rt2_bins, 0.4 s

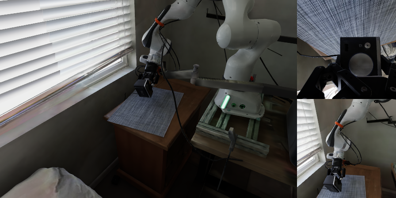R 472 29 96, -13 76 -63, -96 6 26, 76. Camera -48 865 685, 42 -71 -56, -86 -51 0

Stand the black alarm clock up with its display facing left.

0 125 142 132 91 151 90 146
